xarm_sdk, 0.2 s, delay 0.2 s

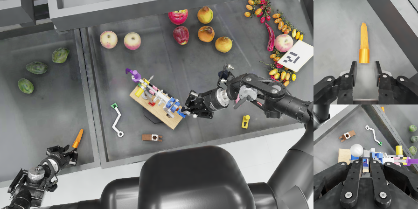R 308 -96 280, -4 67 -74, 59 62 53, 12. L 227 393 57, 44 -23 -87, -45 -89 1, 33. Camera 95 30 1314, 23 -2 -97, -9 -100 0
right.set_servo_cartesian([307.6, -96.0, 280.3, 144.4, -25.0, 153.2])
right.set_gripper_position(119)
left.set_servo_cartesian([226.7, 392.5, 56.7, 179.3, -30.0, -26.3])
left.set_gripper_position(322)

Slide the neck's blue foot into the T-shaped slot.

right.set_servo_cartesian([311.8, -97.2, 280.1, 144.6, -24.6, 153.0])
right.set_gripper_position(0)
left.set_servo_cartesian([227.3, 393.4, 54.3, 179.2, -30.0, -26.0])
left.set_gripper_position(327)
